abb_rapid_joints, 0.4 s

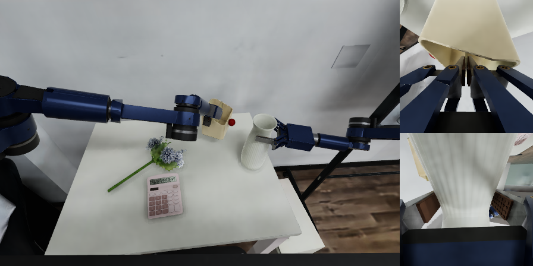R joints -37 36 -71 34 -66 -140, 494 -208 192, 23 97 1, -97 23 -1, 69. L joints 1 87 -70 -44 54 100, 604 -70 172, 66 -29 -70, 41 91 0, 2. Torso joints 72. Base. Camera 23 -1 678, 69 -1 -73, -1 -100 0
T_ROB_R: MoveAbsJ [-37.3,35.5,-70.8,33.9,-65.9,-140.0], vmax, fine, tool0;
T_ROB_R: g_MoveTo 68.8;
T_ROB_L: MoveAbsJ [1.2,87.1,-69.6,-43.9,54.0,100.4], vmax, fine, tool0;
T_ROB_L: g_MoveTo 2.1;
Set_torso [71.9];
Set_base [0.0,0.0,0.0];

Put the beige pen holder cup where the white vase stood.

T_ROB_R: MoveAbsJ [-37.5,35.4,-70.9,33.8,-65.7,-140.1], vmax, fine, tool0;
T_ROB_R: g_MoveTo 58.0;
T_ROB_L: MoveAbsJ [2.7,90.8,-63.6,-43.2,52.0,101.8], vmax, fine, tool0;
T_ROB_L: g_MoveTo 0.0;
Set_base [-0.1,0.1,0.0];
